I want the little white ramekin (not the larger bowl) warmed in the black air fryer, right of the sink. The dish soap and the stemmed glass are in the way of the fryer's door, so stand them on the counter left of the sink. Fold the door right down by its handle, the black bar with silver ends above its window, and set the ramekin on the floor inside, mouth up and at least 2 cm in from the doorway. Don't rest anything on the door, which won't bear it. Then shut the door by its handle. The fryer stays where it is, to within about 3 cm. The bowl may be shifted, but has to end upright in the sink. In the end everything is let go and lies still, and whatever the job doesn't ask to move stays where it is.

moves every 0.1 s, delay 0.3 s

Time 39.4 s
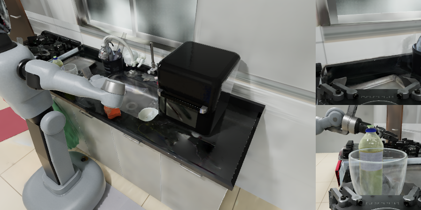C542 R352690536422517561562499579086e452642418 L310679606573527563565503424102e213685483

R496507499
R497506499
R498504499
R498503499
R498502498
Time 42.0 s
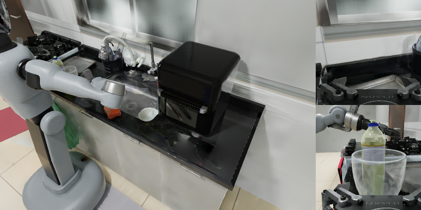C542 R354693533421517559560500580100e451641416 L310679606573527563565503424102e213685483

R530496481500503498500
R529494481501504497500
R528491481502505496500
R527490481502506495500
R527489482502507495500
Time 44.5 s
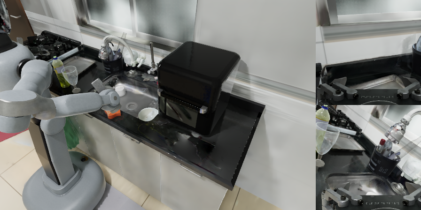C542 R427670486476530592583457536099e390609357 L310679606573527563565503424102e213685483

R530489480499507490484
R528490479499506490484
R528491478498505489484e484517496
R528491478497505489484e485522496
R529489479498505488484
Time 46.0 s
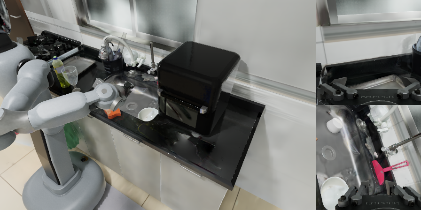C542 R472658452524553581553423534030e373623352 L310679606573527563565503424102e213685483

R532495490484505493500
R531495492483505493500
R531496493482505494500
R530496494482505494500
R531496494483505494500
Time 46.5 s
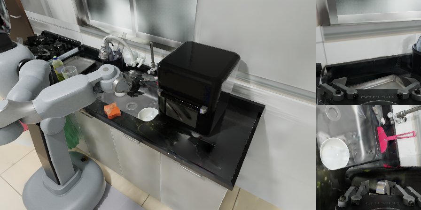C542 R487656446538568563548427549030e381617354 L310679606573527563565503424102e213685483

R531498495484505495500
R532500495484505495500
R530504498487503497500e529484515
R525507500491502498500e524488514
R520507498494502499500
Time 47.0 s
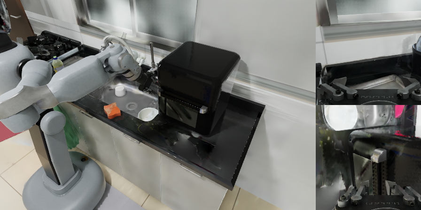C542 R503654440552578534547441565030e395609359 L310679606573527563565503424102e213685483

R515507500497501500500
R514507500498500500500
R511507501
R508505501499500501500
R507505501
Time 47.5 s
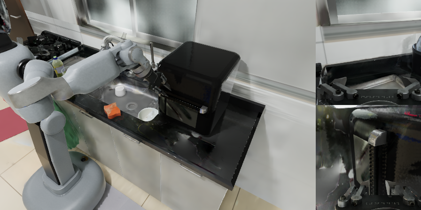C542 R514657439555581522548448571030e406605364 L310679606573527563565503424102e213685483

R506504501
R505504501499500500500
R506505501
R506506502
R504504501
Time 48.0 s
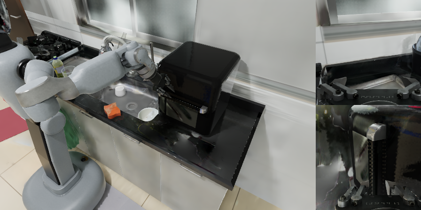C542 R519659439555581521548449572030e410606366 L310679606573527563565503424102e213685483

R501502501
R500502501
R499502501
R499502501
R500502501
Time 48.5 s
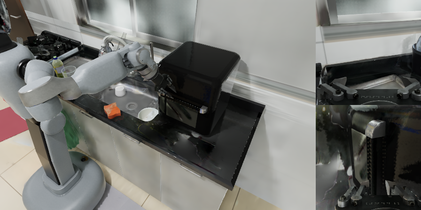C542 R520660439555581520548449572030e411606366 L310679606573527563565503424102e213685483

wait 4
R500502500
R501504500
R502508501
R503512502
R503514501
R503514501
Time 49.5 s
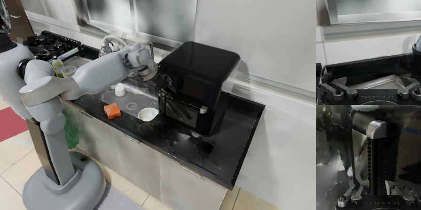C542 R520661440555581520548450572030e411606366 L310679606573527563565503424102e213685483

R502512501
R501510502
R501507501
R500505501
R500502501499500500494
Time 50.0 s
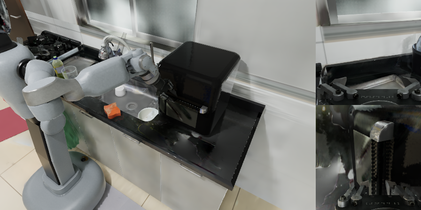C542 R522667440555581520548450572030e412607367 L310679606573527563565503424102e213685483

R500501501499500500494
R500500502500500500487
R500499501500500500487
R500499501500500500487
R500499501500500500489
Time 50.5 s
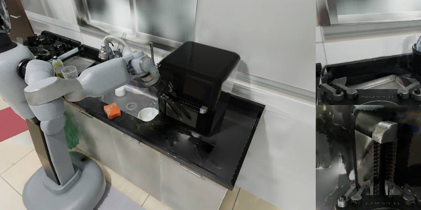C542 R522669440554582520548450572024e413607367 L310679606573527563565503424102e213685483

R500499501501500500494
R500499501501500500494
R498500498501500499494
R496501495502500499504
R492503489504500497500
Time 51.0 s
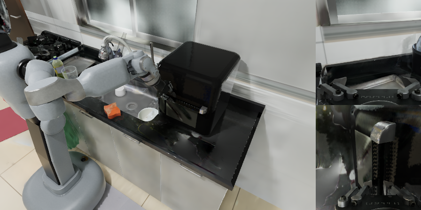C542 R522669440554582519548451572020e412607367 L310679606573527563565503424102e213685483

R488505483506500496500
R485508479507500496500
R484510477507500496500e462490486
R484512477507500496500e463492488
R484515476507500496500
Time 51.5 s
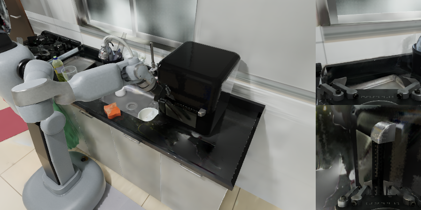C542 R519670436559577526545443568019e404605363 L310679606573527563565503424102e213685483

R485516478507500495504
R485518479507501495500
R486519481508501496500
R487519483508500496504
R488520484508500495500
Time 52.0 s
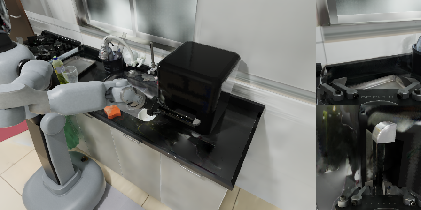C542 R512676426565567536539430560017e387604357 L310679606573527563565503424102e213685483

R489522485508501495504
R490523487508501496500e488508497
R491523488508500496500e492508497
R492525489508500495504
R492526490509500495500
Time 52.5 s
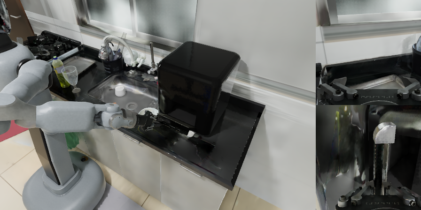C542 R507687418571555544532419549014e377609354 L310679606573527563565503424102e213685483

R494526492509501496500
R495528493508501496504
R496529494507500496500e507519499
R496529495506500497500e510517500
R497521497503500499500
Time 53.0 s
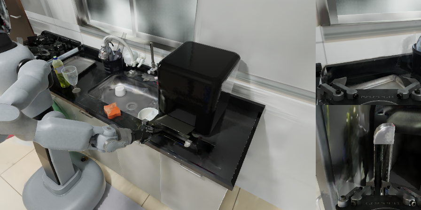C542 R504699414576539552522409535013e375618353 L310679606573527563565503424102e213685483

R498517498503500499500
R499515499503500498500
R499516499503500498500
R499512499502500499504
R499511499
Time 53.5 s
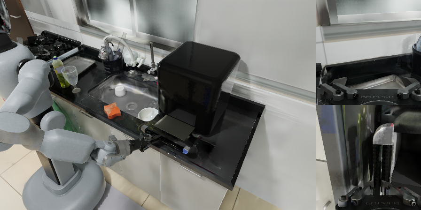C542 R503707413578531555518405527015e377625352 L310679606573527563565503424102e213685483

R499510500501500499500
R499510500502500499500
R499509500
R500508500501500500500
R500507500
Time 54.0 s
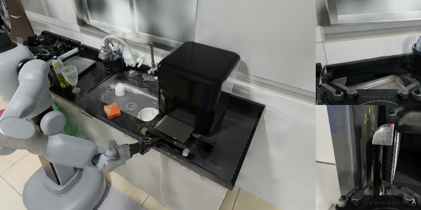C542 R503711413579526556515404524016e379631352 L310679606573527563565503424102e213685483

R499505499
R499503499
R499503499
R499503499
R499502499
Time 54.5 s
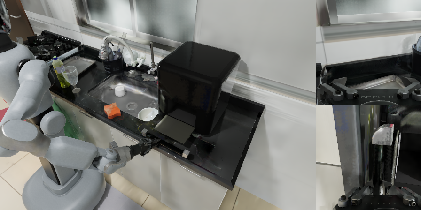C542 R503714413579525556514404522016e379633353 L310679606573527563565503424102e213685483

R499502499
R499502499
R499502499
hold
hold
hold
R500501500500500500514
R500501500500500500514
R500499500501500499511
R501498501
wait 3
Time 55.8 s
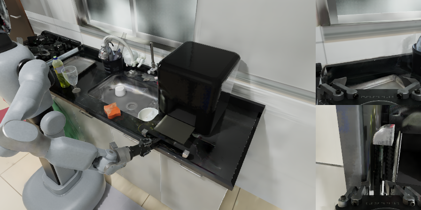C542 R503715413579525557514404522029e379633353 L310679606573527563565503424102e213685483

R498498498
R495497496
R488496491
R483494490500500501500
R480490491502500504500
R479485494505500507500
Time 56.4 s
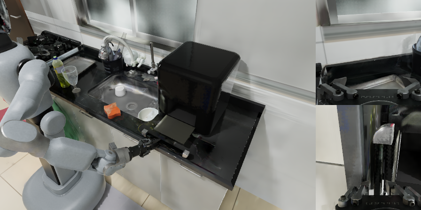C542 R501714412579524556514403522030e378632352 L310679606573527563565503424102e213685483

R482481500507500510500
R484479505509500513500
R486477512510499514500
R486477513509499515500e502462505
R485479518508499515540e505460507
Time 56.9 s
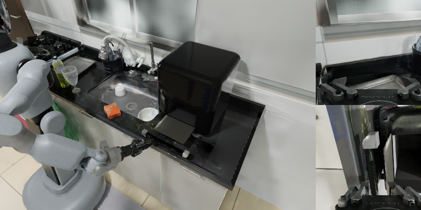C542 R492708409576529558527405513030e371623352 L310679606573527563565503424102e213685483

R483482521507498515540
R482485527506497515540
R482488528505497514532
R481491531504496512520
R482494532502496511510
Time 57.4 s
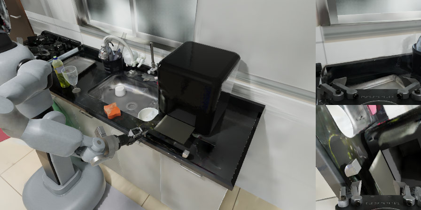C542 R485698416566539564552415498065e371606355 L310679606573527563565503424102e213685483

R482495533501496511500
R482497534501496510500
R482498534501496510500e506490505
R481498534502496510500e506492504
R482496534502497509500
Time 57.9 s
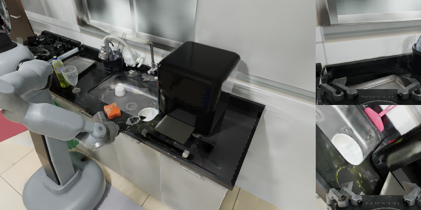C542 R477694431553548570570428496091e375594359 L310679606573527563565503424102e213685483

R482498534501497510500
R482499535500496510500
R483500534500496509500
R483501534500496509500
R483502534500496509500
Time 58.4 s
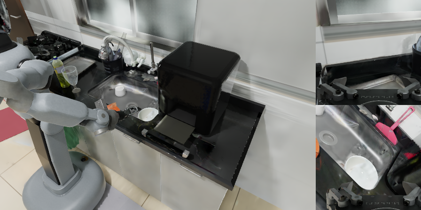C542 R468693447541555573582442498091e379590361 L310679606573527563565503424102e213685483

R483502534500496508500
R484503534499496508500
R484504535499496508500
R485504535499496507500
R485506534498496507500
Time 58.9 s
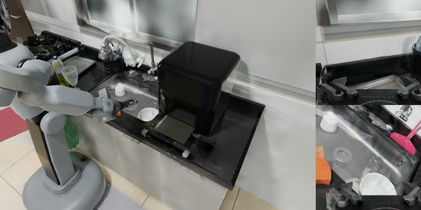C542 R461694463528561575590456502091e388589364 L310679606573527563565503424102e213685483

R485507535498496506500e529506509
R486507535498496506500e531508510
R486508534498496506500
R487507534498496506500
R487508533498496506500
